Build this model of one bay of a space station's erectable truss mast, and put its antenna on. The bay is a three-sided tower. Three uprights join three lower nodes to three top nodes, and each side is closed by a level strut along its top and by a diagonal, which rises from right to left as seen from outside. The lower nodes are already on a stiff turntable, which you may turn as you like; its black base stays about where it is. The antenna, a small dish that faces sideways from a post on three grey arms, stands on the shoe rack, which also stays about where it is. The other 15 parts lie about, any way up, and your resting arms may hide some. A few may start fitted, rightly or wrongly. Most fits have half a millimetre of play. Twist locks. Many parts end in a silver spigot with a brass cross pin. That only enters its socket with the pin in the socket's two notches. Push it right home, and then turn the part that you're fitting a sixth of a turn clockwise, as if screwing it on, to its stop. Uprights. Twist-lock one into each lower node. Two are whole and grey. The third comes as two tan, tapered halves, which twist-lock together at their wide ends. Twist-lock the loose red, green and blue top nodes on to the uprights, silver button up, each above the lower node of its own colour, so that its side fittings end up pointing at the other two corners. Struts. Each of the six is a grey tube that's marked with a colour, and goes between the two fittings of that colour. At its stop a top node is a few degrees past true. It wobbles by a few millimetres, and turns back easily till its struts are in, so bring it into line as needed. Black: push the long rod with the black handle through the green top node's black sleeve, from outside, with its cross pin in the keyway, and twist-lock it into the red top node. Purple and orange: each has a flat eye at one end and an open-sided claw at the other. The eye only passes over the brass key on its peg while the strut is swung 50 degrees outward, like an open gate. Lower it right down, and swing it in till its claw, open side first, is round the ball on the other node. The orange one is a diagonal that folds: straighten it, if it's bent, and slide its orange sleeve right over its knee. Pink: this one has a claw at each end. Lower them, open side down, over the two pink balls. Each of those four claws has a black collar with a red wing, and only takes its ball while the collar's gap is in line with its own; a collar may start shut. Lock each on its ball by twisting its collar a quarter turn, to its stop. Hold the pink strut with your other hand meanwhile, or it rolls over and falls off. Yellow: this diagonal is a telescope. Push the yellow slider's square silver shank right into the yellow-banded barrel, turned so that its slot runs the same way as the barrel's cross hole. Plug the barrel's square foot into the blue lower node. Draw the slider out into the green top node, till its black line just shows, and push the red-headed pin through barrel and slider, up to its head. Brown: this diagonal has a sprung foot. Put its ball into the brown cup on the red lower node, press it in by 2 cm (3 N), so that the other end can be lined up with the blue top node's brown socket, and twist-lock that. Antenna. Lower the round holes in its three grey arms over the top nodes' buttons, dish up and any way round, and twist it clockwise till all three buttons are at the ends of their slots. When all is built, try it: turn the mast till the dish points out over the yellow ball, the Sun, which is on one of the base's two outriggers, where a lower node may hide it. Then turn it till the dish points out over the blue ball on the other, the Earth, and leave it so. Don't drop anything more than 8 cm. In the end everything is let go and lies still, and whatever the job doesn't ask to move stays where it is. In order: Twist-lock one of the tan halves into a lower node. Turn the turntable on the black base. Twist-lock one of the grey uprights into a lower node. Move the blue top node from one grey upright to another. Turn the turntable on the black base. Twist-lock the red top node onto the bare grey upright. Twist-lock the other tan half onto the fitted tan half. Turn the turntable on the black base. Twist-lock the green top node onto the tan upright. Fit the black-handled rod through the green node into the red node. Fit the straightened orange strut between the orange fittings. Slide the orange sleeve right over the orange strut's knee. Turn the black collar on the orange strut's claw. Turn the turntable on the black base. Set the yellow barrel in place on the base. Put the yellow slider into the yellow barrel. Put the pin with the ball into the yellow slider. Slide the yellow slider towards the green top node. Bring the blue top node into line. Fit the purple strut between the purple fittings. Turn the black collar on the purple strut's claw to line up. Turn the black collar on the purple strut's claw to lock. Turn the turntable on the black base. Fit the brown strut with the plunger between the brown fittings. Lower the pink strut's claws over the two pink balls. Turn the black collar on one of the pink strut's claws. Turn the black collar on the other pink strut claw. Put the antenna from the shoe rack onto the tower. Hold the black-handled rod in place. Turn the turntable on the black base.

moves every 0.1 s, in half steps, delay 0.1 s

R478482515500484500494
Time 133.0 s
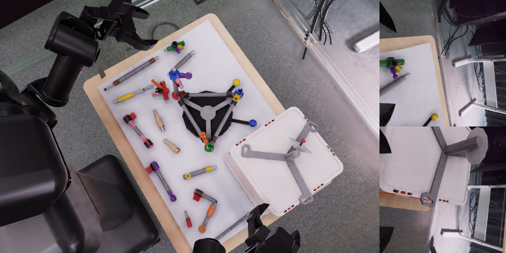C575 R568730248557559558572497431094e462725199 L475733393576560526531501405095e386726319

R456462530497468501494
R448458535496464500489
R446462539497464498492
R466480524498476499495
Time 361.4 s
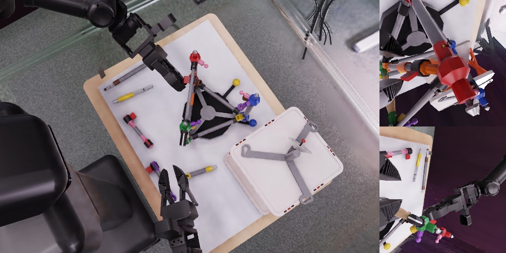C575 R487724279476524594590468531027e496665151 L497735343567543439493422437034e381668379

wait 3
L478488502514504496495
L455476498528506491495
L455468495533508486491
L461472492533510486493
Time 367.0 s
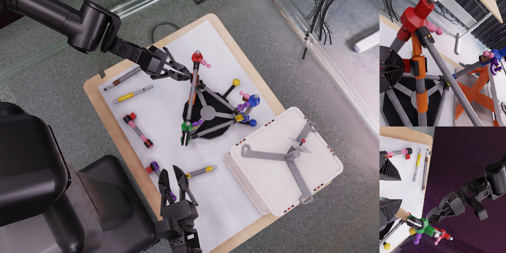C575 R487724279476524594590468531027e496665151 L501736353580559488457543421000e375665378

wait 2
L490494497
L479486493
L460468498
L447456505
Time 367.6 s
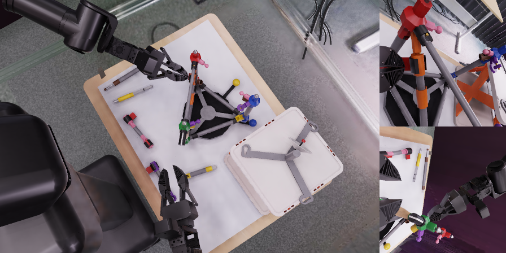C575 R487724279476524594590468531027e496665151 L497735353580559488456542421000e372664378

L467468507
L493486501
L504494497
L503496499
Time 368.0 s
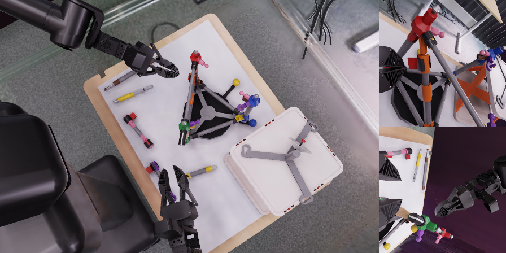C575 R487724279476524594590468531027e496665151 L492731353580559488456542421000e365661377

L503496499
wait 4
L512456491495500504514
L524410481489502508509
L550384473488506505517
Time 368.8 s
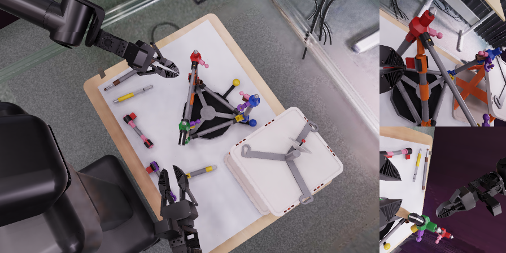C575 R487724279476524594590468531027e496665151 L493726352577562486455538419005e367660377

L559396471488506505511
L565424474488506505520
L562448479488504505515
L559462480488502505510
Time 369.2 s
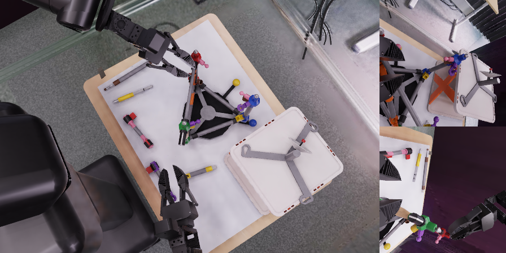C575 R487724279476524594590468531027e496665151 L504708345573563476449527418024e377657380

L538474489494500503500
L543484489494502503512
L558492482490502506511e570516498
L568490476489504508508e584518494
